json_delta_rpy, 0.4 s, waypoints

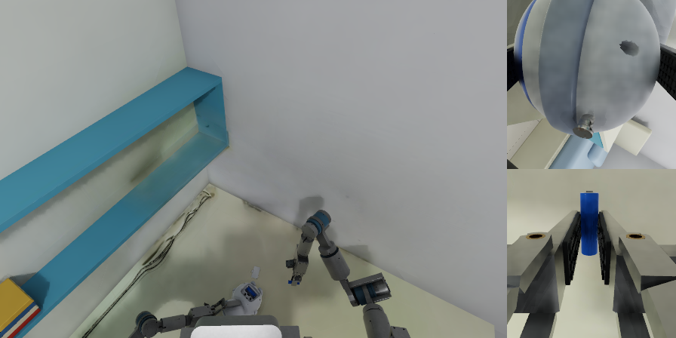R 365 -211 136, -11 5 -99, 99 -8 -12, 13. L 272 40 66, 28 -81 -51, 39 -39 84, 88. Camera -64 -27 1299, 69 -1 -73, -2 -100 0

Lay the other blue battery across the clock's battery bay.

{"right": {"position": {"x": -7.4, "y": 100.8, "z": 20.0}, "rotation": {"roll": -0.2, "pitch": 6.6, "yaw": -24.5}, "grip": 0.00}, "left": {"position": {"x": -1.9, "y": 0.0, "z": -2.3}, "rotation": {"roll": 0.3, "pitch": 0.5, "yaw": 0.0}, "grip": 0.50}}
